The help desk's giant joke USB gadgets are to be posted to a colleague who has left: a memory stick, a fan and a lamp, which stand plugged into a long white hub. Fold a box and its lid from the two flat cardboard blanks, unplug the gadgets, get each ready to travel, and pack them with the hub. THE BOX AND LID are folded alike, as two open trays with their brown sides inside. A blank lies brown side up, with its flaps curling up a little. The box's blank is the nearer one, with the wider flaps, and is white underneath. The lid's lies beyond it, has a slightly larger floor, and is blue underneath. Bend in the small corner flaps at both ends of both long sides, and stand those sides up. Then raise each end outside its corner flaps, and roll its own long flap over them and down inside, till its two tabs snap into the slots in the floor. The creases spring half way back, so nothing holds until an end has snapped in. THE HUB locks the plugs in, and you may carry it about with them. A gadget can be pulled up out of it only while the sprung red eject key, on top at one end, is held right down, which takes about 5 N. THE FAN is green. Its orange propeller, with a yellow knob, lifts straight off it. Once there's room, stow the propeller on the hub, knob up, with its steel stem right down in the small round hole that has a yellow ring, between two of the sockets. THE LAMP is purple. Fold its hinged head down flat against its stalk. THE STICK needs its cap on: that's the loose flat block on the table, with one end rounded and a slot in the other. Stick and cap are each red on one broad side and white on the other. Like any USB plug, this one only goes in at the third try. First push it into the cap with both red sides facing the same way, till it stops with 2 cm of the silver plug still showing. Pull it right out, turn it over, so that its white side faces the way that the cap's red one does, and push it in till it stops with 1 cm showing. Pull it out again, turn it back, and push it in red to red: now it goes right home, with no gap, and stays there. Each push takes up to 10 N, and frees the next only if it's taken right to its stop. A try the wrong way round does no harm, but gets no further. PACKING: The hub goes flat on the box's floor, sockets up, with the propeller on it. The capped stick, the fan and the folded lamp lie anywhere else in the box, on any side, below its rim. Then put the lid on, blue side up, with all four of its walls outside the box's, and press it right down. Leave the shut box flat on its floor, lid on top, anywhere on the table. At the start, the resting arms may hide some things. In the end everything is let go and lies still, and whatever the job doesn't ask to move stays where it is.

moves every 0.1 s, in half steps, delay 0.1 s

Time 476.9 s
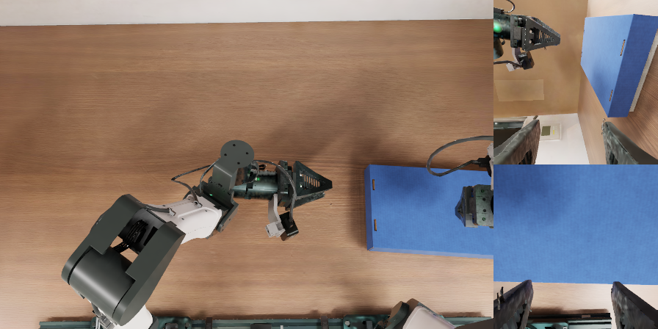C570 R602681293499599516600502492060 L537683305599515498485599497050

hold
hold
hold
hold
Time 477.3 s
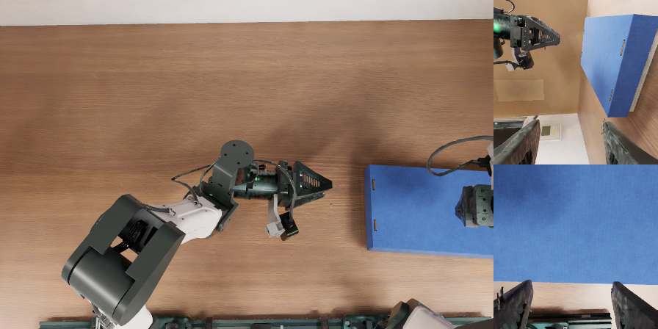C570 R602680293499599516600502492060 L537683305599515498485599497050

hold
hold
hold
hold
